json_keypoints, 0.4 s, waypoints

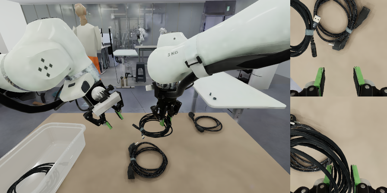R 503 -118 157, 0 0 -100, 44 -90 0, 26. L 436 81 211, 16 -36 -92, -61 70 -37, 43. Camera 25 -32 507, 90 0 -43, 0 -100 0
{"right": {"points": [502.1, -118.2, 277.1, 492.6, -97.6, 157.1, 512.8, -139.0, 157.2]}, "left": {"points": [416.9, 123.6, 321.1, 416.7, 102.5, 198.9, 454.9, 59.0, 222.4]}}

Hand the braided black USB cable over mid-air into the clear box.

{"right": {"points": [502.0, -91.0, 281.5, 497.8, -83.2, 161.4, 506.9, -101.0, 161.6]}, "left": {"points": [419.0, 102.3, 321.5, 420.6, 79.1, 199.6, 454.9, 33.3, 224.8]}}
